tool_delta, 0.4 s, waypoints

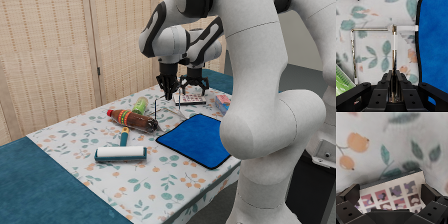R 129 643 1382, 0 100 0, 98 0 -20, 85. L 1 537 1145, 0 100 0, 72 0 -70, 5. Camera 662, 0 47 88, 100 0 0

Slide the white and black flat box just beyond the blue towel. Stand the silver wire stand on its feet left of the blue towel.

R506502480500500500499 L500501499500500500495
